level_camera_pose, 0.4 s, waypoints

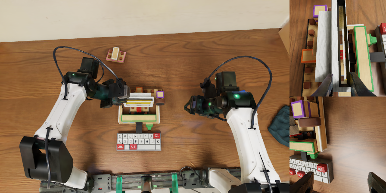R 180 729 223, -41 89 19, 90 43 -8, 59. L -94 734 269, 69 72 3, 0 3 -100, 20. Camera 911, -1 94 35, 100 1 0
R545682306459589519590543492059 L477684317569572503500503400020

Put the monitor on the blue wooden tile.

R545682306459589519590543492060 L476688317570571499500499400000
